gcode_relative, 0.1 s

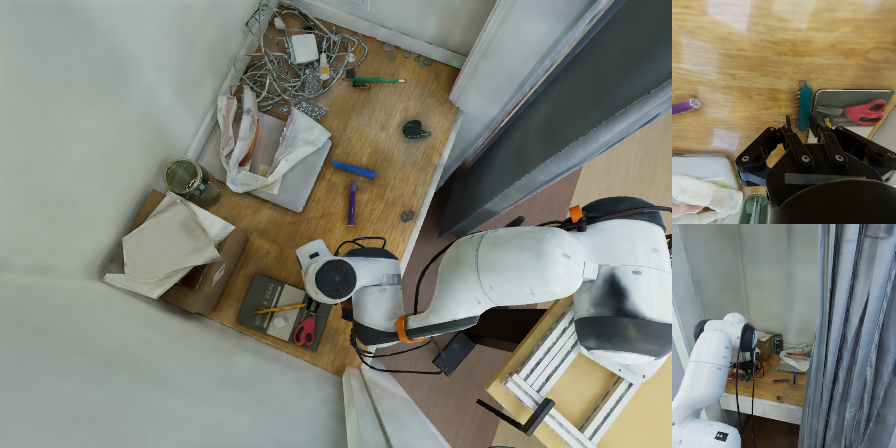R 575 408 26, 13 7 -99, -41 91 1, 38. Camera 498 421 1102, 13 -14 -98, -73 -68 0

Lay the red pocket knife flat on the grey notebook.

G91 G1 X0.8 Y-2.0 Z0.1 A0.0 B0.0 C0.0 S36.7
